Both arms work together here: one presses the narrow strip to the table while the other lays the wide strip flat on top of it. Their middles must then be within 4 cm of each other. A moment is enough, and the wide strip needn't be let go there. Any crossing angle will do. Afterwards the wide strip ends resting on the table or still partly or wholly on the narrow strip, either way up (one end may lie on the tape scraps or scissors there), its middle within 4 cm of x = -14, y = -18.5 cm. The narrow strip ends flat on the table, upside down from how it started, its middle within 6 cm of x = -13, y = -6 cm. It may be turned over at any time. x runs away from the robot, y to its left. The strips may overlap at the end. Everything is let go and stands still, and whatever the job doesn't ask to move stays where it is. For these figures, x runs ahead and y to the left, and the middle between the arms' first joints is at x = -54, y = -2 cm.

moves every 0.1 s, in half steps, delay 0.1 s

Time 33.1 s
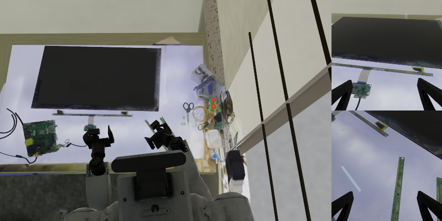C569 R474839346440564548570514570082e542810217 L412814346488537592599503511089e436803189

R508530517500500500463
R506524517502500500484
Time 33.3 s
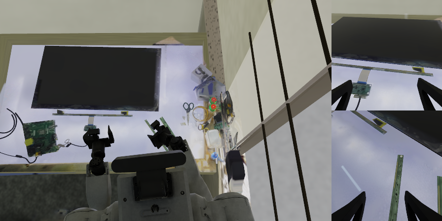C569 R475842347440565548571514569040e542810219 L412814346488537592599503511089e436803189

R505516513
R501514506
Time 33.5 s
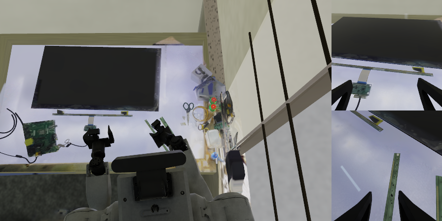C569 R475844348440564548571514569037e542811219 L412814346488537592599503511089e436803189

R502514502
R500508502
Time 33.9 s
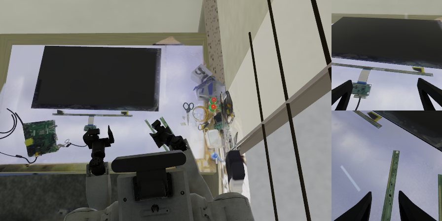C569 R475846348440564548570514570037e542811220 L412814346488537592599503511089e436803189

R500510502
R502510502
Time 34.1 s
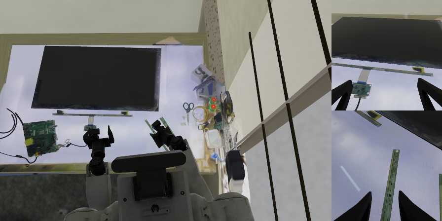C569 R475847349440564548570514570037e542811220 L412814346488537592599503511089e436803189

R502510500
R502508498
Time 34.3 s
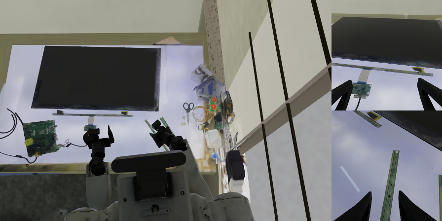C569 R475847349439563548570514570037e542811220 L412814346488537592599503511089e436803189

R502508498
R502508498
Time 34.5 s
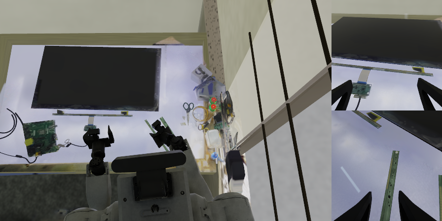C569 R475847349439563548570514570037e542811220 L412814346488537592599503511089e436803189

R502506500
R500506500
R500506498
R500506498
R502506498
R502506500
R502506500
R500506500
R500506498
R502506498498502500470
R502506498498502500470
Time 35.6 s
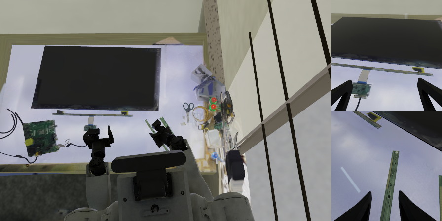C569 R476847349440563549571514569031e542811220 L412814346488537592599503511089e436803189

R497502496498498502482
R500498500
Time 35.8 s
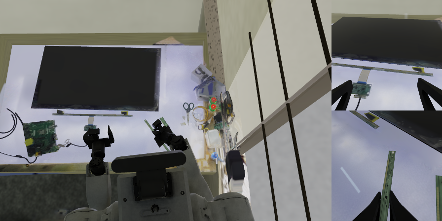C569 R476847350439563549571514569012e542811220 L412814346488537592599503511089e436803189

hold
hold
R500478500 L520500498495504487460
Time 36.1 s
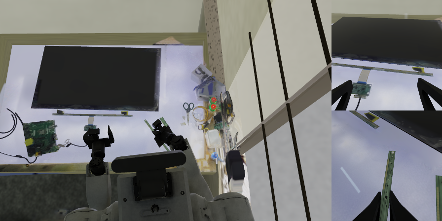C569 R476847350439563549571514569012e542811220 L412814346488537592599503511089e436803189

R500458500 L539498495493508473460
R507448507496506514490 L549494494492512467465
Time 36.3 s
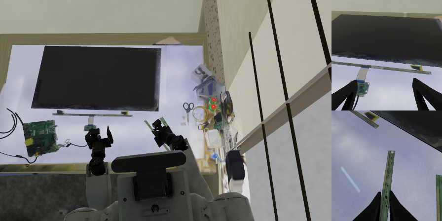C569 R476846349440565548571515569012e542811220 L416815345494541591600496508055e437804189

R510440515497514528490 L549492496492510467485
R520446519492518535490 L547494496492510469500
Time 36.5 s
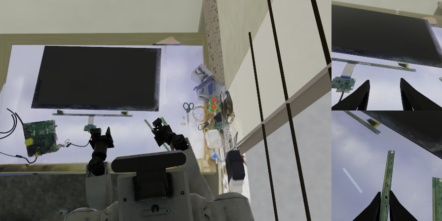C569 R477842350438562548572519567012e541811220 L419815345501544590599487505040e439804189

R511448511491516537490 L549492498492510467500e499504508
R509448511493516537490e475496489 L549492496492510467500e491504507
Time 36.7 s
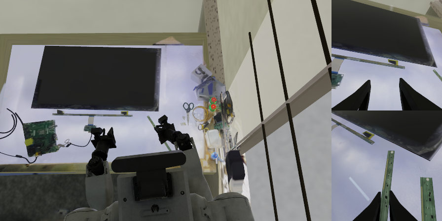C569 R479838352435556551573530562012e537810218 L424815344509546588597475503039e440804190

R512450514494516535490e483496492 L545494495491510471500
R516454514494514534490 L547494496491510471500
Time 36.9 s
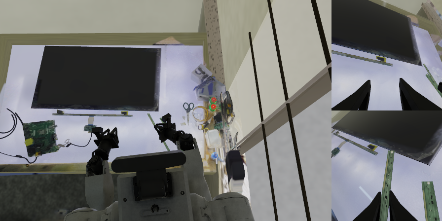C569 R479833353430548553571542556012e533810217 L429814343518547586593464500039e440804191

R524458517492516533490 L551494496492510467500e497504510
R512454514492516535504e477496493 L549492498492510465500e485504508
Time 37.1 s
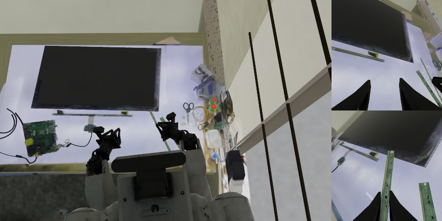C569 R484829356429541557569552549012e530809217 L435813343528547584587451499039e440805192

R506454513493516537500e489496495 L547496496490512469500
R518460514494516534490 L543498495489510471500
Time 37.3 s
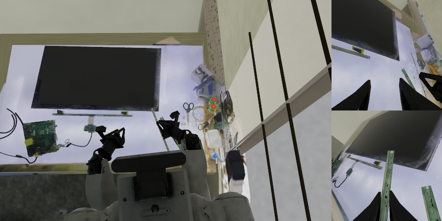C569 R482825356426534558564561546012e528809216 L440813342535546582582443496039e440805192

R528468518492518531490 L549496498492510469500e497504510
R518466516492518535504e474494495 L553494496492512467500e499504510
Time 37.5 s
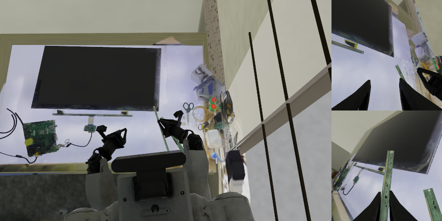C569 R486823358427529562561569540012e526808216 L444812342542544579576435496039e441805194

R499474508497508524500e510500497 L527498497494508483500e497504508
R509478507498508520490 L518500500494504483500
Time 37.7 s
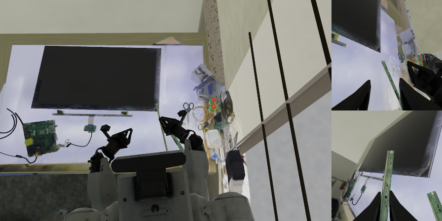C569 R484818359426520564551578535012e524808215 L449812341551542575568427495039e441806195

R521488509499508512490e518502498 L520498500498504486500e502502504
R517480512495512522504e506500497 L531498496494508481500
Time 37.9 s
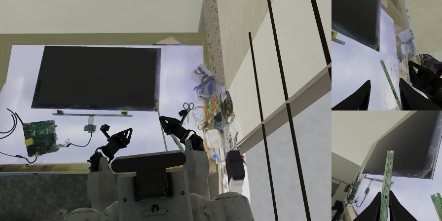C569 R489818361429519568550581531012e525808215 L451811341555539574562422495039e441806195

R509472509496510530500 L539498495491508475500
R521484511498512520500e502500496 L531496496496508481500e479502504
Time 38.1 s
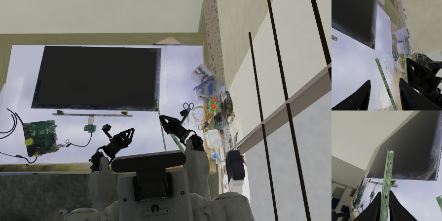C569 R489815361428513569543585529012e524808215 L455811341560535572554416496039e439806195

R513486510495512522490e501498494 L525502497496508483500
R506488503498504514490e521502496 L516500498495504487500e487502505
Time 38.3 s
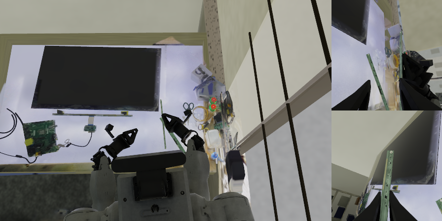C569 R488814362430509571538589526012e524808215 L457811340563533570550414496039e437806195

R521488511496510518504 L529498497494506481500
R518482514495514528500 L537498496493510477500
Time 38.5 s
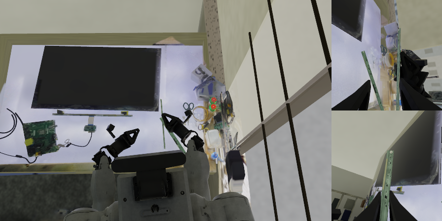C569 R490814362431507572534591524012e523807215 L459811340566531569546411497039e437806196

R513484510495512522500e511500495 L531496498494508481500e485504506
R509486509495512524490e523502493 L527502497494508483500
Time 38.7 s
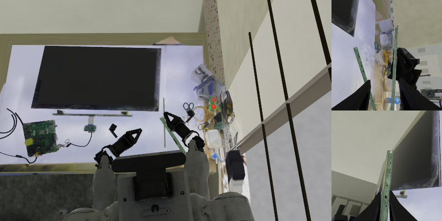C569 R492812364434503575528594521012e523807215 L464810339570526566537407497039e436807196

R519486510495512528490e521502494 L533500496493508475500
R531496512496512516504e519502496 L529498497494506481500e495502507
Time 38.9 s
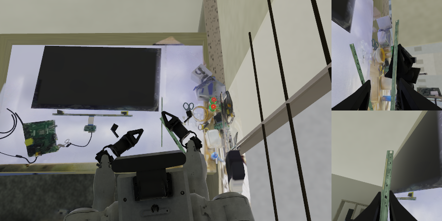C569 R491811364436499577520596518012e524807214 L466810339573523564531405498039e435807197

R515492508496510520500 L529502497494506483500
R505490505498506516500 L516498500495504487500
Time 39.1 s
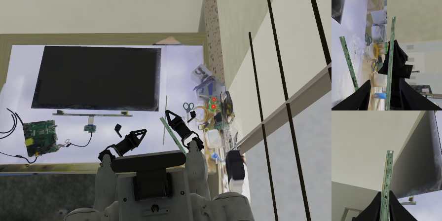C569 R494811366439497579515598515012e524807214 L469810339576519562524403500039e434807197

R515492510498510518490e523502497 L524496499496506483500e445500507
R515492510495512522490e537504496 L527498497494508481500e435500508
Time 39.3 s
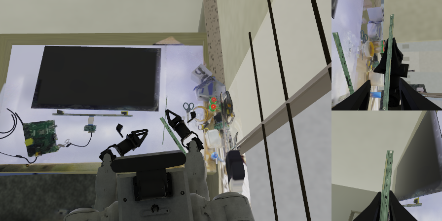C569 R494810367443493582507599513012e525807214 L472809339579515560518402501039e431807198

R521496509496510520504 L525500495494508481500
R521500507497508510500 L510504501497504492500
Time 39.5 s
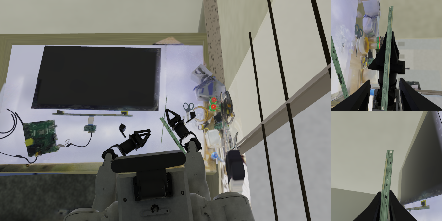C569 R496810367445491583501599511012e527808213 L475809337582511556511401503039e427807198

R509496505499506510500e536504498 L512498503499502492500e446498510
R507492505499508512500e552506500 L516496500497502490500e428496513
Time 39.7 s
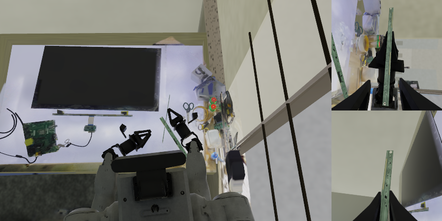C569 R496809368448490585497599510012e529808213 L476809338582508557508400504039e423807199

R512496503499506510490 L514498498497504490500e426494515
R523500507497508508490 L504506500497504494500
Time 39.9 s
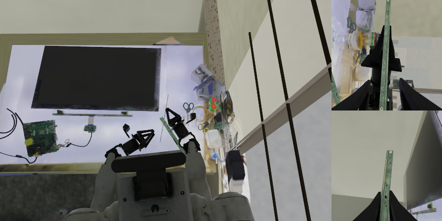C569 R496809368448489585494599510012e532808213 L479808337583506555504400504039e419807200

R513496508499506512504e534504502 L508502501497504492500
R507492507498506514500e542504505 L518494500497504490500e453496518
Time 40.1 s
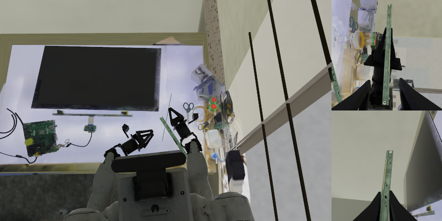C569 R498810368451488587492599509012e534808213 L478810338584505555503400505039e415806201

R508498503 L514496500499502492500e433490520
R520498504 Le444492515
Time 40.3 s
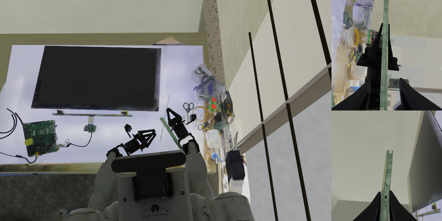C569 R498810368452488587488599507012e537809213 L483808336585500553496400506039e411806202

R508494503e514500502 L485506506
R504492502502502502490e512502501 L494500503
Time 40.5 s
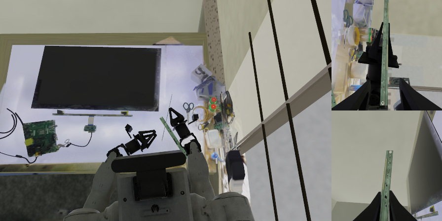C569 R498810369453488587488599507012e538809213 L480809338584502554499400506039e407805203

R502494500 L504498498
R506498501500502500504
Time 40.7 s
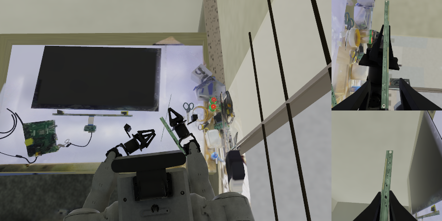C569 R498810368453488587488599507012e539809213 L480809337584502554499400506039e407805203

R504498500
hold
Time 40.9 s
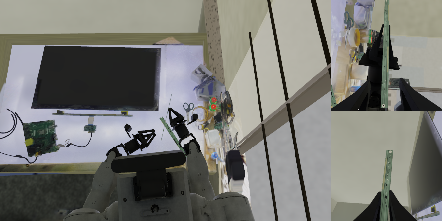C569 R498810368453488587488599507012e539809213 L480809337584502554498400506039e407805203

hold
hold
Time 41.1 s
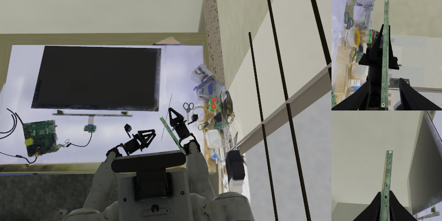C569 R498810369453488588488599507012e539809213 L480809337584502553498400506039e407805203

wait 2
L521502513
L538504523
L541502529e490510545
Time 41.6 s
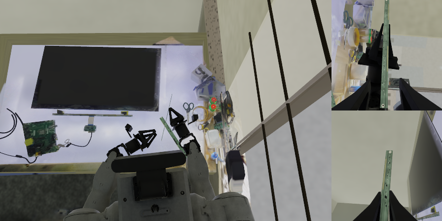C569 R498810369453488588488599507012e539809213 L484809338585501553497400507039e408806205

L531498528e477506543
L515502522
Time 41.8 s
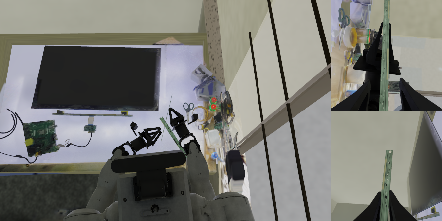C569 R498810369454488588488599507012e539809213 L490809340585500552497400507039e408807209

L502504520
L511502511
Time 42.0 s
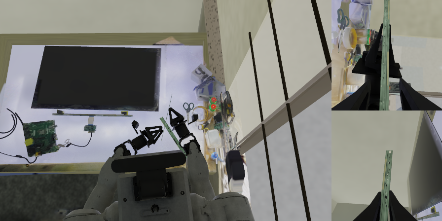C569 R498810369453488588488599507012e539809213 L489809343585501553498400506039e407807211

L515500510e485500520
L515502510e481500522
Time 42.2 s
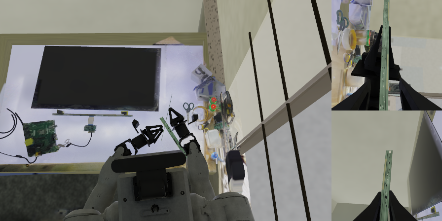C569 R498810369453488588488599507012e539809213 L490809343584501554497400506039e407808212

L508500513
L500500516
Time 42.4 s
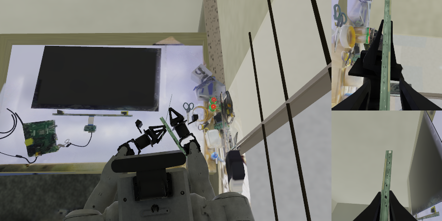C569 R498810369453488588488599507012e539809213 L493810344585501553497400506039e406808214

L509500511
L505502507
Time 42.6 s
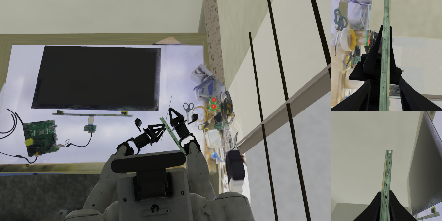C569 R498810369453488588488599507012e539809213 L493810345585501553498400506039e406808215

L503500504e495500507
hold
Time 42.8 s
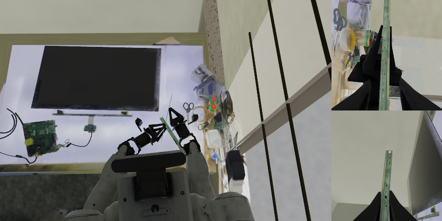C569 R498810369453488588488599507012e539809213 L494809345584501553497400506039e406808216

hold
L496502502
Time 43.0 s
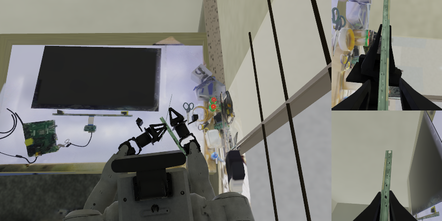C569 R498810369453488588488599507012e539809213 L494809345585501553497400506039e406808216

hold
hold
L498500502500500502469
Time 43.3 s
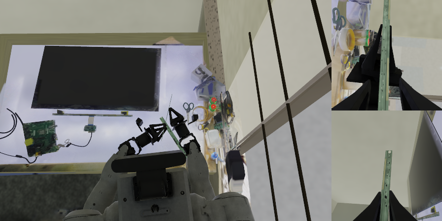C569 R498810369453488588488599507012e539809213 L494809345585501553497400506039e405808216

L500500502500500502469
L500500502500500500481
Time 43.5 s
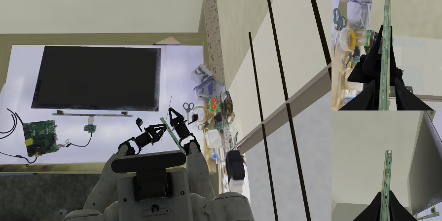C569 R498810369454488588488599507012e539809213 L494810345585502553498400506012e405808216

hold
hold
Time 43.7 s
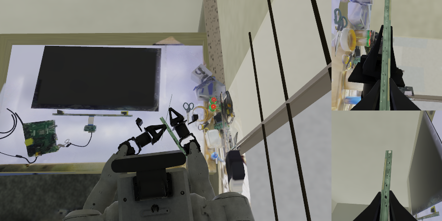C569 R498811369454488588488599507012e539809213 L494810345585502553498400506012e405808216

hold
L500498500500500500504
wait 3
R500500500500500500529
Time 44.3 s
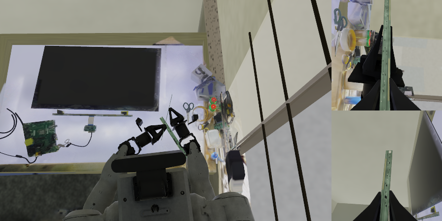C569 R498811369454488588488599507012e539809213 L494810345585502553498400506012e405808216

R500500500500500500529
R500500500500500500519
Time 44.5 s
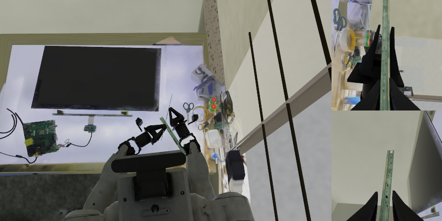C569 R499810369454488588487599507037e539809213 L494809345585501553498400506011e405808216

hold
hold
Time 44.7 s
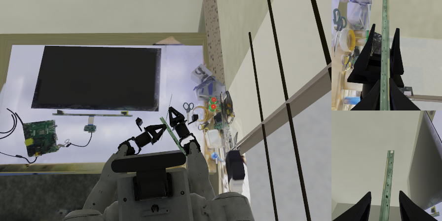C569 R499810369454488588487599507039e539809213 L494809345585501553498400506011e405808216

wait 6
L489504493
L476504485
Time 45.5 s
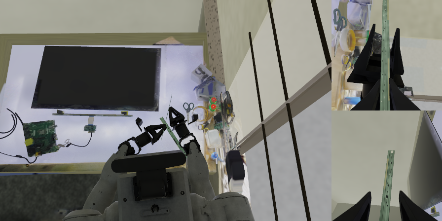C569 R499810369454488588487599507039e539809213 L493810345585502553498400506011e405808216

L468508480504500517500
L471516474506500533500
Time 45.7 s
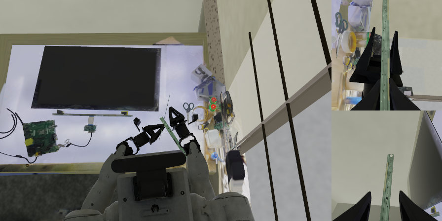C569 R499810369454488588487599507039e539809213 L489810345584504554501400505011e402807215

L475516477509500539500
L476514481507500539500
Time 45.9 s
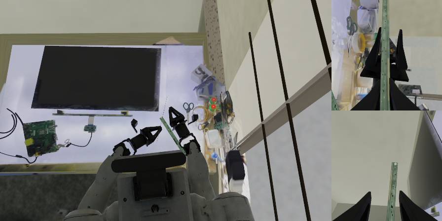C569 R499810369454488588487599507039e539809213 L487811342583514555516401502011e398805213

L476518481507500539500
L478516481509500539500
